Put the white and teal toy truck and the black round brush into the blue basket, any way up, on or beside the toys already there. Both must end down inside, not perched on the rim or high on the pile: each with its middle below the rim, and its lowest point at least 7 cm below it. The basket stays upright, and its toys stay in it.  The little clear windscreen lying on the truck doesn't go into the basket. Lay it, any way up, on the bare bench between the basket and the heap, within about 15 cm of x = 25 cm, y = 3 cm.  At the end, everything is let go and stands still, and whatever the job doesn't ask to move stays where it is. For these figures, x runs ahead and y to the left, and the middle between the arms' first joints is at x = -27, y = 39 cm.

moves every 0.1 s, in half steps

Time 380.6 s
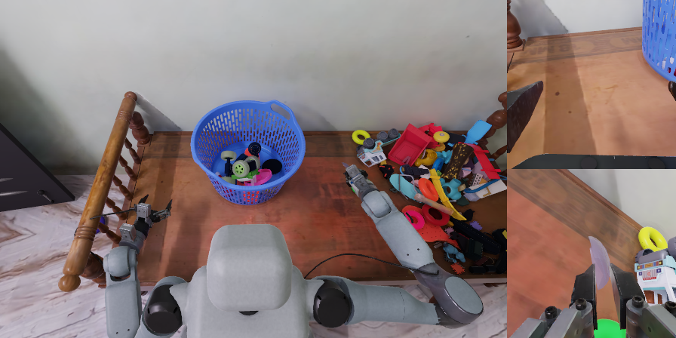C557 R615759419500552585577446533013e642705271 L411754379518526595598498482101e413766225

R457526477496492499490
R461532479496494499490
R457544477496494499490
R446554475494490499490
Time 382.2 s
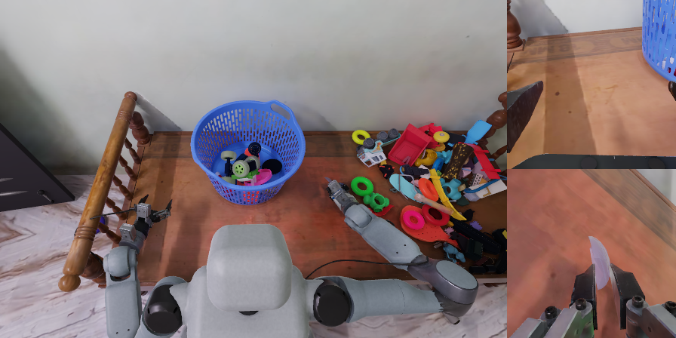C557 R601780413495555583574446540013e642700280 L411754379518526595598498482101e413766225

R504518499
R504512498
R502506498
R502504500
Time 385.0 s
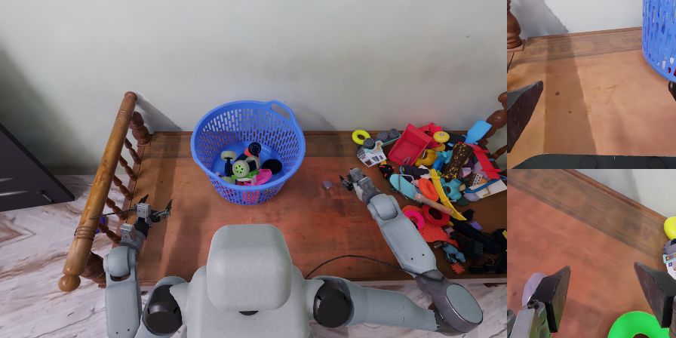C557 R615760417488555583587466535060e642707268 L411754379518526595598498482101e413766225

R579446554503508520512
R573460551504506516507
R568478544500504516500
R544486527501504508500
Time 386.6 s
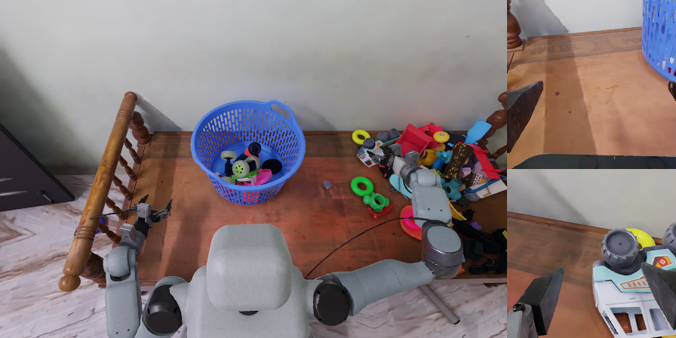C557 R650754444475547585595494531069e637692302 L411754379518526595598498482101e413766225

R522498513501500504500
R516498512
R517500510
R515498508500502502500
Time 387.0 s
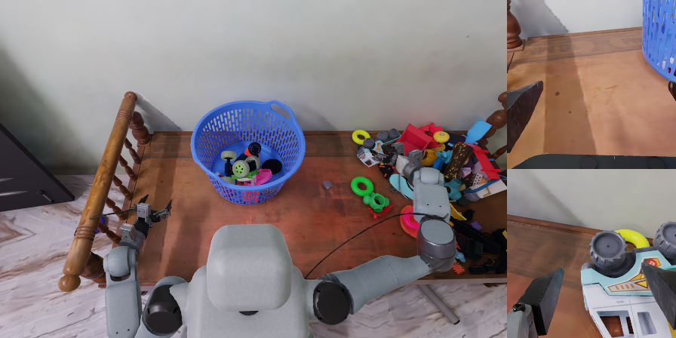C557 R653754446474546585595496531069e635692307 L411754379518526595598498482101e413766225

R513498510
R511500511501500504500
R507498505
R506498501
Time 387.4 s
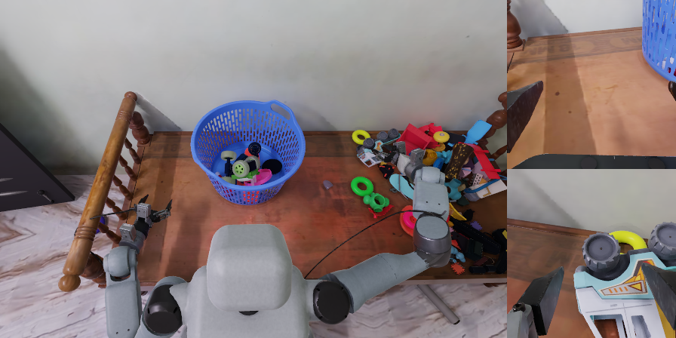C557 R655754447473546585595498531069e634693310 L411754379518526595598498482101e413766225

hold
hold
hold
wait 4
R493518523
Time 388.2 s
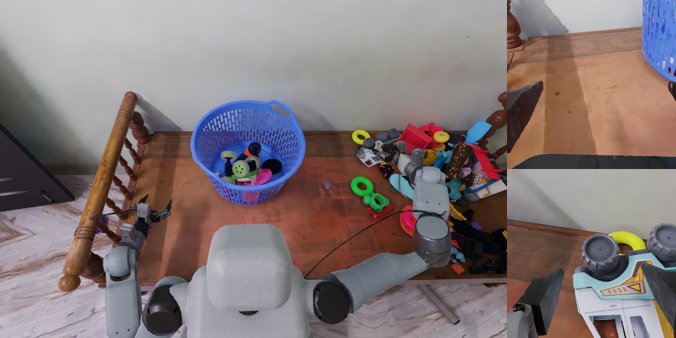C557 R655754448473545585595498531069e634694311 L411754379518526595598498482101e413766225

R487532542
R486532536
R498522529
R501518526
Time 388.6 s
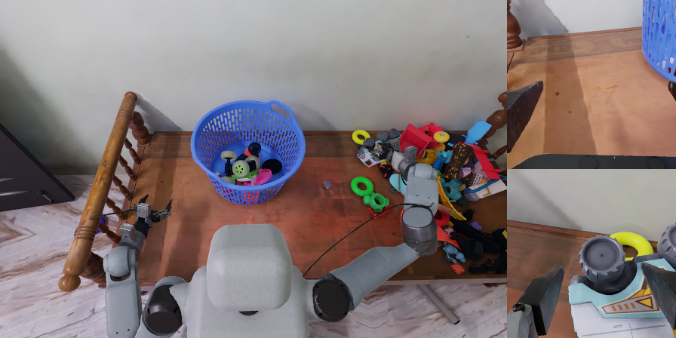C557 R653759455473546585595498531069e630697319 L411754379518526595598498482101e413766225

R493516527
R497512521
R502508516
R500506512
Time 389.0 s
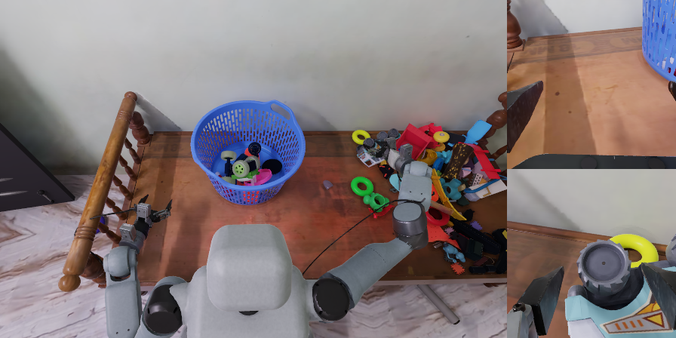C557 R651762459473546585595498531069e627700324 L411754379518526595598498482101e413766225

R498506512
R498506512
R498508512
R500506512
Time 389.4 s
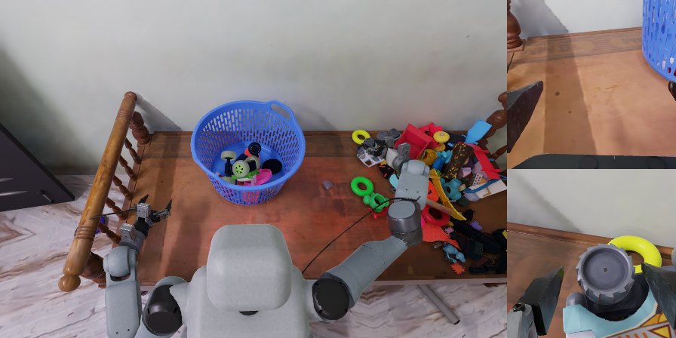C557 R650763462473545585595498531069e625702327 L411754379518526595598498482101e413766225

R501504508500500500460
R502500502500500500460
R504500499500502500460
R502500500500502500460
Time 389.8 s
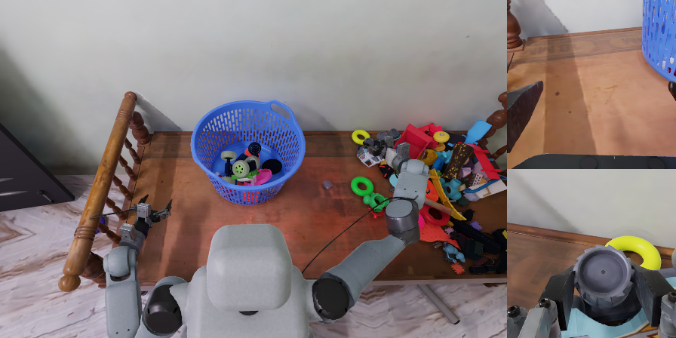C557 R650763463473545585595498531047e624703328 L411754379518526595598498482101e413766225

R500500498500500500460
R500500498500500500460
hold
hold
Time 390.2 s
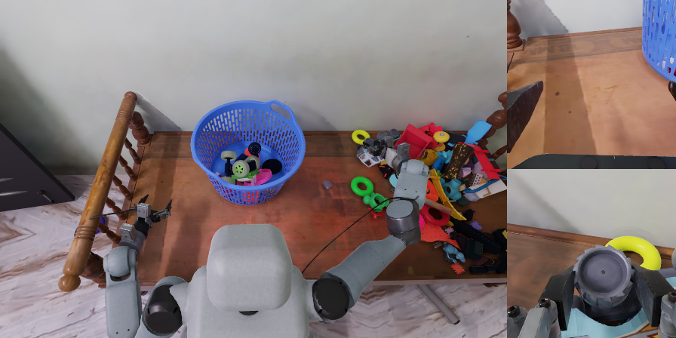C557 R650763463473545585595498531047e624703328 L411754379518526595598498482101e413766225

hold
hold
hold
R500486498
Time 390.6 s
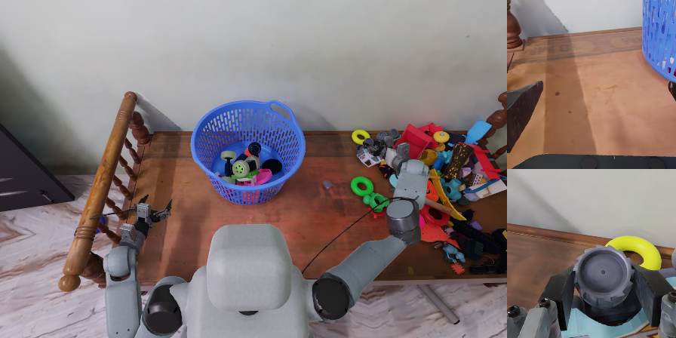C557 R650763462473546585595498531047e624702327 L411754379518526595598498482101e413766225

R497472494
R495460495
R494458497
R492460497
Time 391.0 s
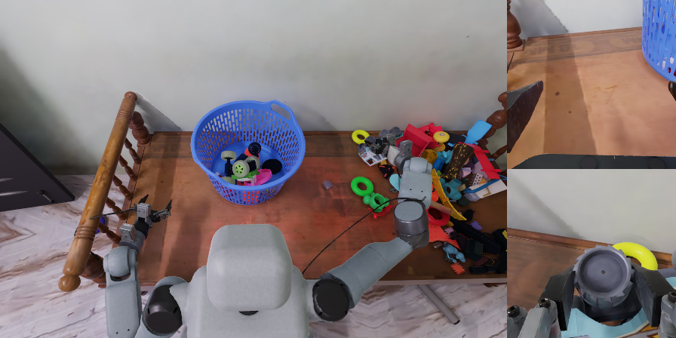C557 R650757461474546585595498531047e627697324 L411754379518526595598498482101e413766225

R492458497
R489444493
R485430490
R470404490
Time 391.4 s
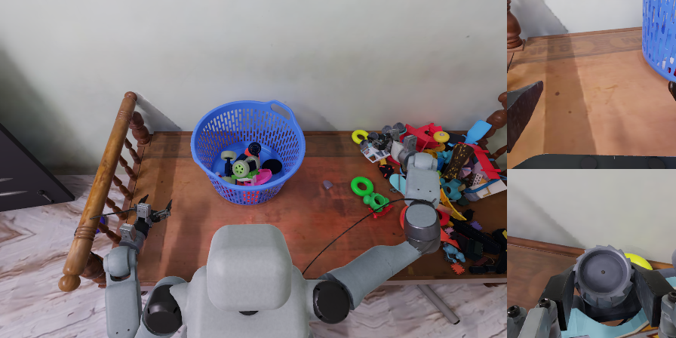C557 R649746459474546585595498530047e630691317 L411754379518526595598498482101e413766225

R458388487502500502490
R432386488502504504490
R414396489502508504490
R394410489503508506490
